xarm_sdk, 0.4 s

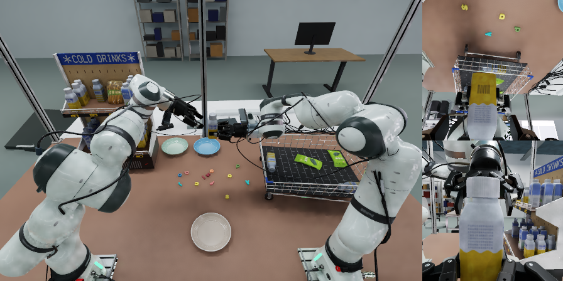R 475 -22 410, 2 100 -1, 100 -2 2, 46. L 473 19 463, 1 -79 -62, 100 2 -1, 80. Camera -361 8 996, 79 -3 -61, -4 -100 0
right.set_servo_cartesian([474.6, -21.9, 410.5, 115.5, -89.0, 153.4])
right.set_gripper_position(441)
left.set_servo_cartesian([473.4, 19.4, 462.9, -179.5, 51.8, 91.5])
left.set_gripper_position(761)

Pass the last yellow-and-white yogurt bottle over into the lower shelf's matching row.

right.set_servo_cartesian([473.6, -15.9, 413.2, -45.3, -89.6, -45.0])
right.set_gripper_position(59)
left.set_servo_cartesian([475.5, 21.4, 474.8, -179.7, 54.3, 89.7])
left.set_gripper_position(760)
